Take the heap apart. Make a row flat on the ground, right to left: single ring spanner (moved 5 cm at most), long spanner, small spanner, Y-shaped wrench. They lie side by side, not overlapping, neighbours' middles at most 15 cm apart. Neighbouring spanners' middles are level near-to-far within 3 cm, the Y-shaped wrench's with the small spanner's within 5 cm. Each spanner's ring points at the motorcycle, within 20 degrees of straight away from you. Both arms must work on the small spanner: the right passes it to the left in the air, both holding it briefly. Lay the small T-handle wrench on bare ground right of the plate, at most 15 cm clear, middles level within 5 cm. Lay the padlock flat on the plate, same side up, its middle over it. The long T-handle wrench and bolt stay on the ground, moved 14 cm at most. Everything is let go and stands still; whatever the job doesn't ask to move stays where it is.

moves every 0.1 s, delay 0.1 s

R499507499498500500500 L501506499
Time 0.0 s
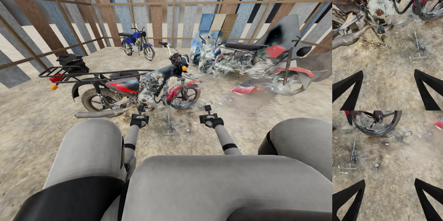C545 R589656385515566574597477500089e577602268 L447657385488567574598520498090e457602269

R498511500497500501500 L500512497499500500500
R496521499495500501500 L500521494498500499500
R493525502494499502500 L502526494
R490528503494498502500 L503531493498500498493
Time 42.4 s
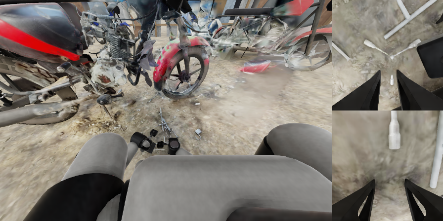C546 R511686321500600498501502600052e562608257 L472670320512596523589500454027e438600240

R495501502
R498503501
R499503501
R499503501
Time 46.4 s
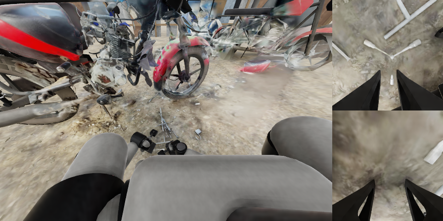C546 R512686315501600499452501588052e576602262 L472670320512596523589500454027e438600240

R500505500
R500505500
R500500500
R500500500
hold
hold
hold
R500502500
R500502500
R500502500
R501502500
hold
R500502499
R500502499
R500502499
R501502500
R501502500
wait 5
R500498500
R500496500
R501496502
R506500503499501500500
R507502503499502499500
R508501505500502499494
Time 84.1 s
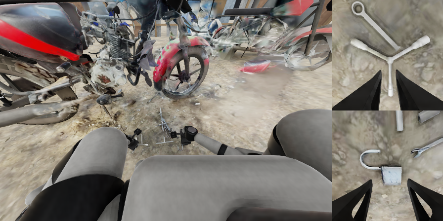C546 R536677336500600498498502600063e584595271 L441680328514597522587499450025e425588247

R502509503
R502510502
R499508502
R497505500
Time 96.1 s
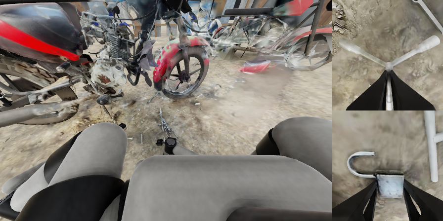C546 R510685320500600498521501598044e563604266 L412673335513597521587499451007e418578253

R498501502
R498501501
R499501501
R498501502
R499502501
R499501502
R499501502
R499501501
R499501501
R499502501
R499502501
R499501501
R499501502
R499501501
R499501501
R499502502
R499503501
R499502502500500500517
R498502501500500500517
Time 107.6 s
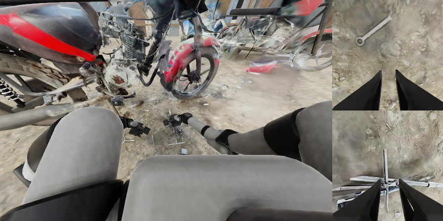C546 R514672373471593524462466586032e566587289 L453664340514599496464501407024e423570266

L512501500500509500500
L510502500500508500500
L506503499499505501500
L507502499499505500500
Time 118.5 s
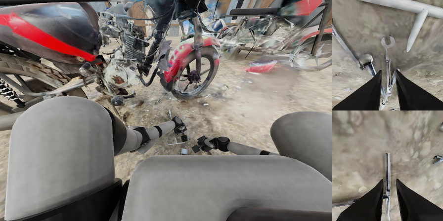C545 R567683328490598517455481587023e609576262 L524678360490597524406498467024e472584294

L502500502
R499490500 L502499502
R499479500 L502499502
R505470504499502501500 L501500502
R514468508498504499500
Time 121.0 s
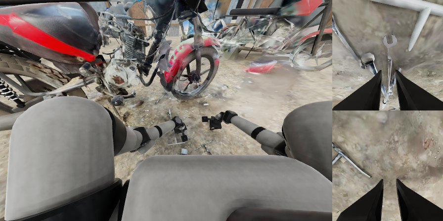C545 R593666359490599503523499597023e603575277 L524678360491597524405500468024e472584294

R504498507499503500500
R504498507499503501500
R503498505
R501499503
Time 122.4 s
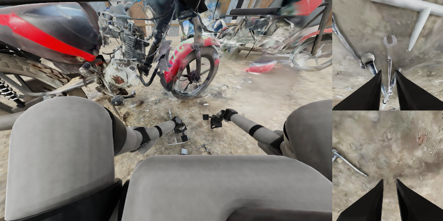C545 R595665362490599502528501596023e601575280 L524678360491597525405500468024e472584294

L499507499
L501507499
L501507498
L501507497
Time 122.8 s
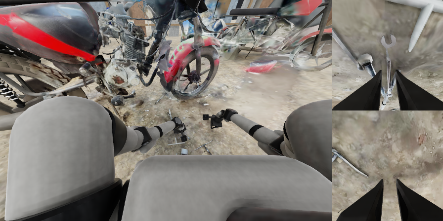C545 R595665362490599502528501596023e601575280 L524680361491596525405500468024e473584294

L500508498
L501509499
L502507499
L503505498
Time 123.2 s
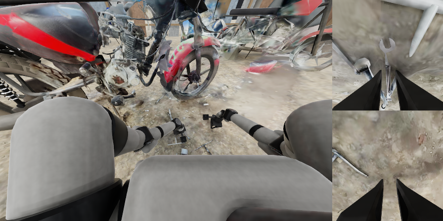C545 R595665362490599502528501596023e601575280 L523682361491596525405499468024e475584295

L502505499
L501505499
L500505498
L502504498
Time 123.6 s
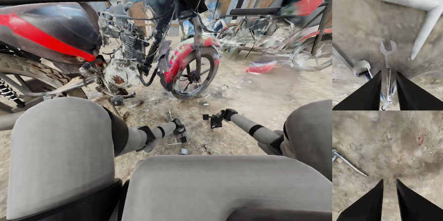C545 R595665362490599502528501596023e601575280 L523683361491596525405500468024e477584295

L501504498
L501504499
L501504499
L501503498
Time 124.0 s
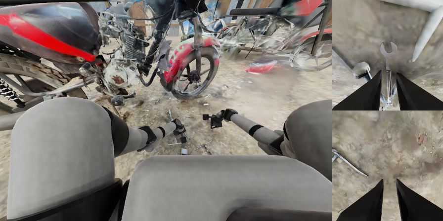C545 R595665362490599502528501596023e601575280 L523684361491596525405500468024e478583295

L502503498
L501504498
L501504498
L501504498
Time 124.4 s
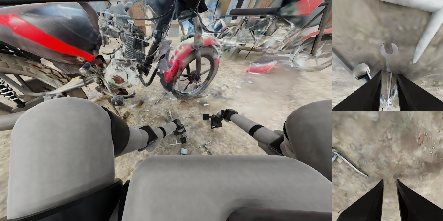C545 R595665362490599502528501596023e601575280 L523685361491596525405500468024e479583295

L501504498
L501504498
L500500500
hold
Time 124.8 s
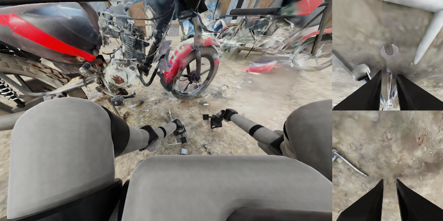C545 R595665362490599502528501596023e601575280 L524685361491596525405500468023e480583295

hold
L501501499
L501501498500500500476
L500502498500500500476
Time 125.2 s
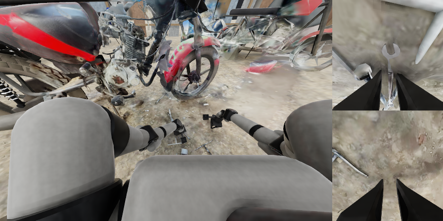C545 R595665362490599502528501596023e601575280 L524685361492596525405500468017e480583295

L500501499500500500490
L498502500500499500493
L498502500500499500493
L498502499500499501493
L499497500
L499492500
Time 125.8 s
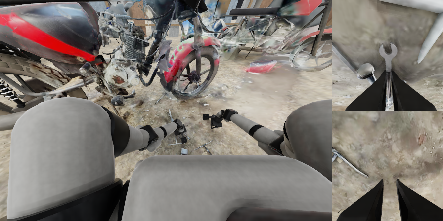C545 R595665362490599502528501596023e601575280 L525684361492596526405501469008e479583295

L497476500
L494464501
L492475505
L490494504
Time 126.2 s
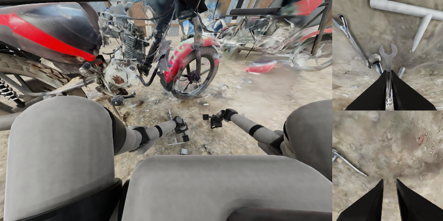C545 R595665362490599502528501596023e601575280 L527674360493596525405501470008e471583294

L492503500
L494504498
L497503498
L497503498
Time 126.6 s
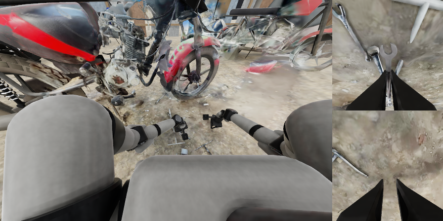C545 R595665362490599502528501596023e601575280 L526673361493596526405501469008e470583295

L497503498
L498502499
L498502499
hold
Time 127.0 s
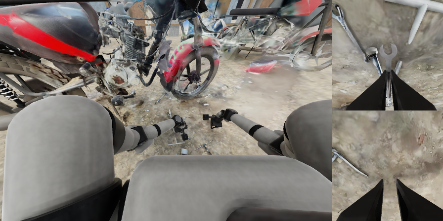C545 R595665362490599502528501596023e601575280 L525673361492596526405500468008e468583294

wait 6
L489499497499501500493
L479497493499503499493
L467496490499505500493
L462495489498505501493
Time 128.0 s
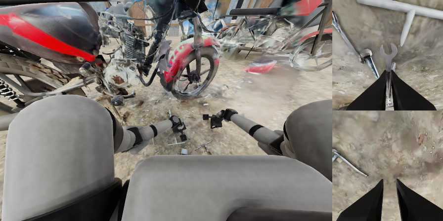C546 R598665359490599502527501596023e604575277 L521673354493597524404500470008e465582290

L467494491498505500493
R494500499499503500500 L469493491499505500493
R488500498499506499500 L468493490499506499493
R484500497500507499500 L469494489499506499493
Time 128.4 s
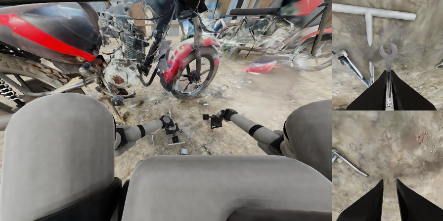C546 R598664359491600502532501595023e603575276 L509670350494597522403499476008e452578287

R473501495500508500500 L466495490499505499493
R469502493500512500500 L467495489499506499493
R470504493500511501500 L472496491499505499493
R467504493500512501500 L471497491499505499493
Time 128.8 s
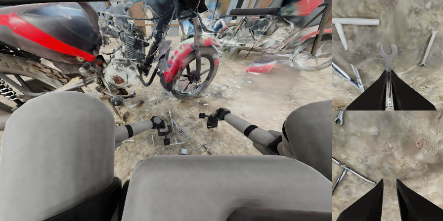C546 R587663358491600503544501590023e601578276 L495669345495598521402499482008e441573284

R466504492499515499500 L472498489498506498493
R467503494499511500500 L475499491498505499493
R466504494500511500500 L474499492499504500493
R468505494501514499500 L477499491499505499493
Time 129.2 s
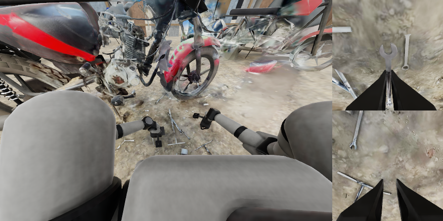C545 R574664359492600503558502581023e593582280 L482669345497598519401499486008e432569285

R469506494500512500500 L480500491499505499493
R466508493499512500500 L477500493500504500493
R468509493500514498500 L478500493500505499493
R469509493500512500500 L481500494499505499493
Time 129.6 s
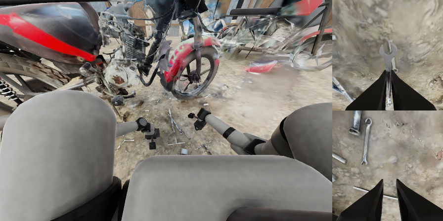C545 R562665358494600505572500569023e585588281 L474669341498598518400500491008e428565282

R469513491499513500500 L478501493499504500493
R471513493499517499500 L477502492499505499493
R475510493499511500500 L481502493499504500493
R478516492499506501500 L482505494499504500493
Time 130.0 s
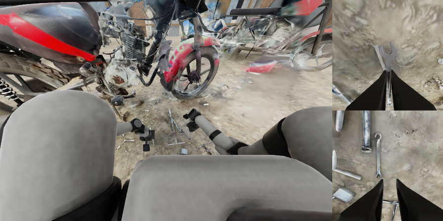C545 R550668356495600506584501555023e572594281 L466670338500599517400501495008e425562280

R487522494499506498500 L482508494499505499493
R491530493498504499500 L483514493499504500493
R491531496 L486518495
R500518499 L496519496
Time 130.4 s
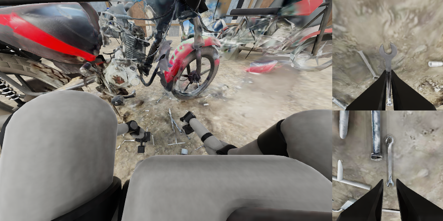C545 R545677354496600505587501550023e563597281 L458674336500599516400500499008e424562279

R501507498 L500518500
L507515503
L509513503
L505511502
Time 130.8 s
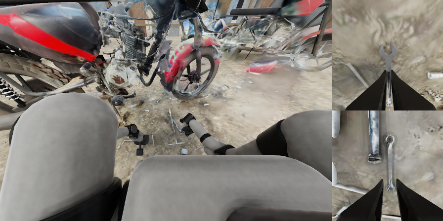C545 R545680354496600504587502549023e561597281 L456680335499599515400499500008e426566279

L504509503
L505507504
L505505504
L505502504501500498515
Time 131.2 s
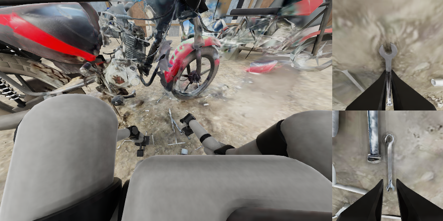C545 R545680354496600504587501549023e561598281 L456684334499599515400499500008e428568280

L504500504501500498515
L503500504501500499513
L503500503
L503500503
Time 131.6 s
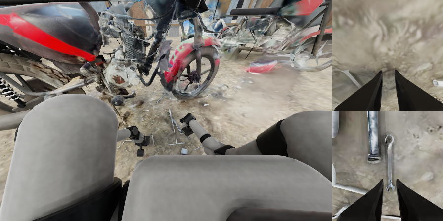C545 R545680354496600504587501549023e561598281 L456684335499599515400499499021e428569280

L503500503
L502500503
L503489503
L503478503
L504467503500500499500
L496463503499499500500
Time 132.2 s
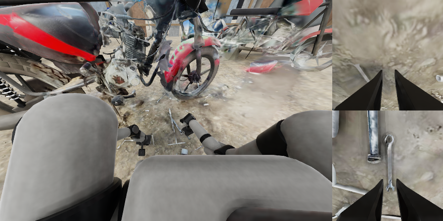C545 R545680354496600504587501549023e561598281 L459679335502599515400502499021e426566279

L496472501
L497485500497493499500
L500492498495486498500
L501493498495483497500
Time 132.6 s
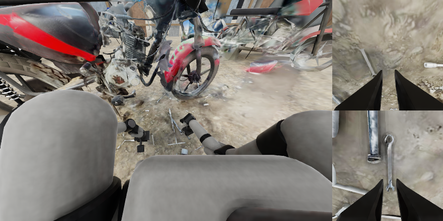C545 R545680354496600504587501549023e561598281 L458669335501599512400503491021e422559278

L501492502496483496500
L500492501495483496500
L501493500495483497500
L502493501495483497500
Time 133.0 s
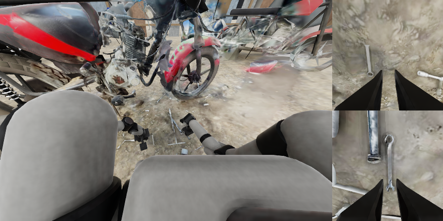C545 R545680354496600504587501549023e561598281 L459666334505600504407506464021e421558277

L502492501495483496500
L501492501496483496505
L501492500496483497505
L502493500495482497500
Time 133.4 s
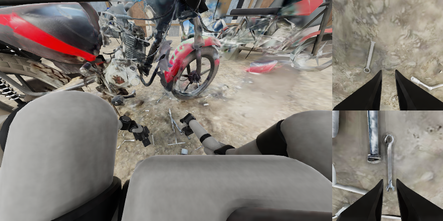C545 R545680354496600504587501549023e561598281 L460663334510600499419507441025e420556276

L502492500495483496500
L501492501495483496500
L501492500495483496500
L502493501496483497500
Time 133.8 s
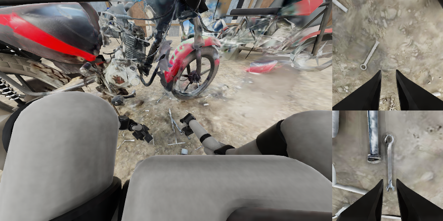C545 R545680354496600504587501549023e561598281 L460660334515599494435506424025e418555275

L502493501496484497500
L501495501497490498500
L500495501497490498500
L502494501496487497500
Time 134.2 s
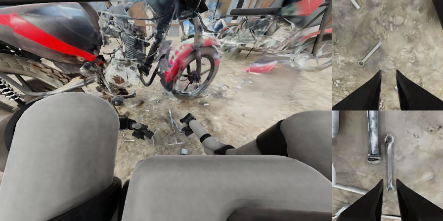C545 R545680354496600504587501549023e561598281 L461658333520598492451503413025e417554274

L502494501497488497500
L501495501498491498500
L501498501499495499500
L500499503
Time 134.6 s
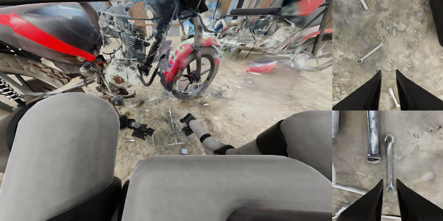C545 R545680354496600504587501549023e561598281 L461656333525596490465500406025e417553273

L501499503
L501499502
L501500502
L501500502
L501500502
L501500502
L501500502
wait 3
R501504500
R501507500
R500508500
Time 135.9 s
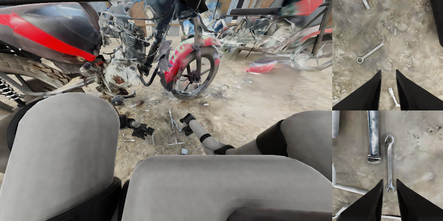C545 R545680354496600505587501549023e560598281 L461655333525596491466500406025e417553273

R501509499
R501510499
R501509499
R501507499
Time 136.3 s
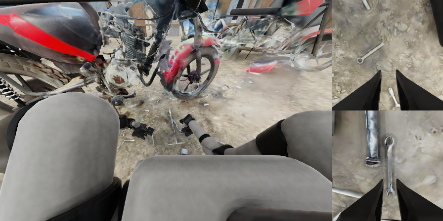C545 R545683354496600505587501549023e559597281 L461655333525596491466500406025e417553273

R501507499
R501506499
R501505499
R501505500
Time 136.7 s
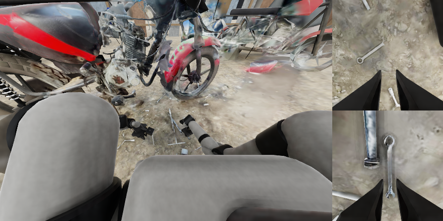C545 R545684354496600505587501550023e558597281 L461655333525596491466500406025e416553273

R501505499
R501504499
R501504500
R501505500
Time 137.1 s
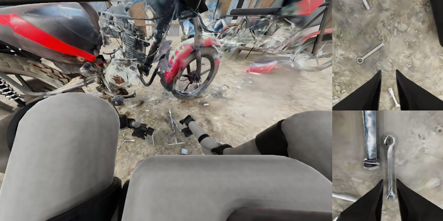C545 R545685354496600505587501550023e558597282 L461655333525596491466500406025e417553273

R501505499
R500500500
hold
hold
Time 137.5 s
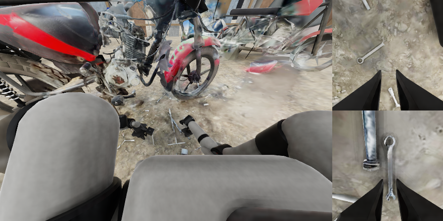C545 R545685354496600505587501549023e557597282 L461655333525596491466500406025e417553273

hold
R500501499500500500477
R500501500500500500477
R500501499500500500489
R500502499499500500494
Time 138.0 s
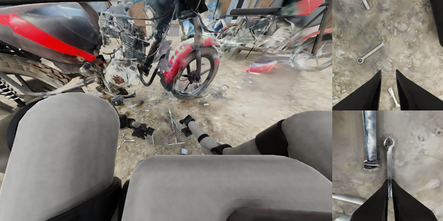C545 R545685355496600505587501549006e557597282 L461655333525596491466500406025e417553273

R500502499499500500494
R500502499500500500494
R501497498
R501492499
